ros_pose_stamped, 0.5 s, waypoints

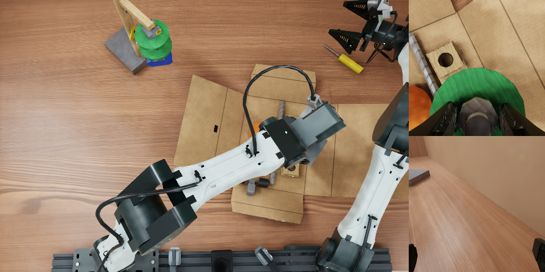R 594 -318 114, 50 86 -10, 86 -50 -1, 94. L 276 -193 106, 36 -35 -86, -62 -78 6, 29. Camera 20 2 890, 32 4 -95, -1 -100 -5
right_pose: {position: {x: 0.5939, y: -0.3183, z: 0.1141}, orientation: {x: -0.645, y: -0.369, z: -0.579, w: 0.336}}
right_gripper: {position: 0.0944}
left_pose: {position: {x: 0.2757, y: -0.1931, z: 0.1065}, orientation: {x: 0.915, y: -0.308, z: 0.235, w: 0.113}}
left_gripper: {position: 0.0292}

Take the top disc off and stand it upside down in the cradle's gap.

right_pose: {position: {x: 0.5938, y: -0.3183, z: 0.1146}, orientation: {x: -0.646, y: -0.369, z: -0.578, w: 0.335}}
right_gripper: {position: 0.0946}
left_pose: {position: {x: 0.2901, y: -0.1833, z: 0.0785}, orientation: {x: 0.918, y: -0.308, z: 0.242, w: 0.060}}
left_gripper: {position: 0.0000}
